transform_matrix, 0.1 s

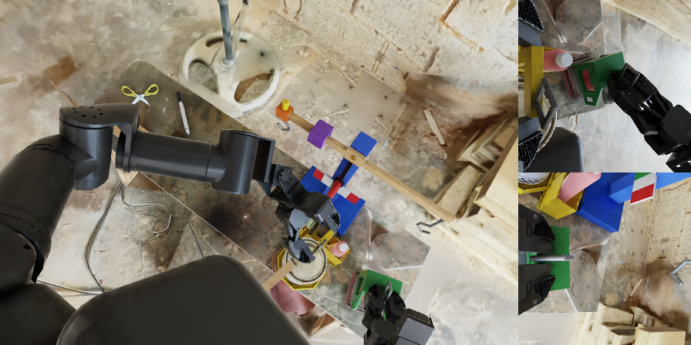R 337 -208 142, 71 19 -67, 25 -97 -2, 12. L 341 -36 172, -10 -73 -67, -99 11 3, 72. Camera 148 18 995, 29 21 -93, 58 -81 0
right matrix: 0.655 0.248 0.714 0.337 0.154 -0.969 0.195 -0.208 0.740 -0.017 -0.673 0.142; gripper: 0.012
left matrix: -0.053 -0.994 -0.095 0.341 -0.670 0.106 -0.734 -0.036 0.740 0.025 -0.672 0.172; gripper: 0.072

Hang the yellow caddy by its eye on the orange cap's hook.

right matrix: 0.660 0.248 0.709 0.335 0.157 -0.969 0.193 -0.208 0.735 -0.016 -0.678 0.140; gripper: 0.000
left matrix: -0.065 -0.993 -0.095 0.347 -0.651 0.114 -0.750 -0.044 0.756 0.012 -0.654 0.204; gripper: 0.031
